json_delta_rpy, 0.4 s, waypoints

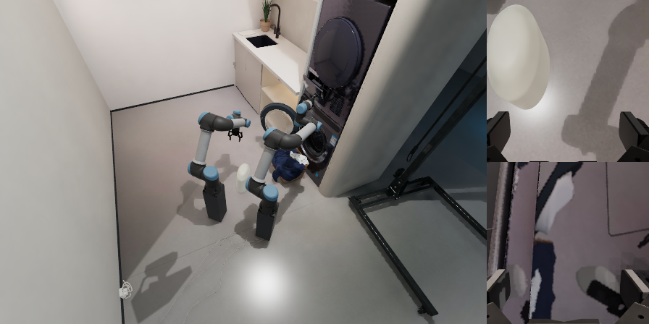R 865 -350 958, 94 -26 -22, 18 -17 97, 85. L 580 300 499, -40 -7 -91, -17 99 0, 85. Camera -968 -424 2073, 62 25 -74, 38 -93 0

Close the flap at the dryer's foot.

{"right": {"position": {"x": 24.4, "y": -24.3, "z": 18.4}, "rotation": {"roll": 4.1, "pitch": 4.2, "yaw": 0.3}}, "left": {"rotation": {"roll": 0.0, "pitch": -0.1, "yaw": 0.0}}}
